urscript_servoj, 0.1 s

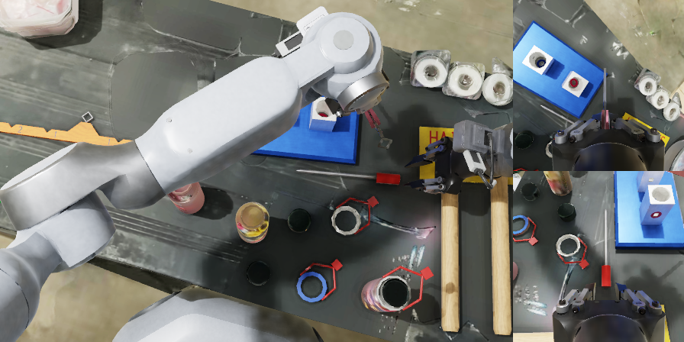R joints -11 54 -59 48 13 11 -56, 461 -222 62, -7 43 -90, 99 16 -1, 32. L joints 24 -89 19 -67 -117 2 -76, 523 -104 188, 21 -21 -95, 66 -68 30, 11. Camera 165 -23 1134, 21 6 -98, 26 -97 0
servoj([-0.1834, 0.9509, -1.0341, 0.8293, 0.2335, 0.1916, -0.9798]) # right
rq_move(165) # right
servoj([0.4174, -1.5614, 0.3247, -1.1702, -2.0432, 0.0387, -1.3316]) # left
rq_move(224) # left

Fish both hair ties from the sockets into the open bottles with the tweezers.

servoj([0.4013, -1.5533, 0.3503, -1.1655, -2.0720, 0.0284, -1.3229]) # left
rq_move(255) # left
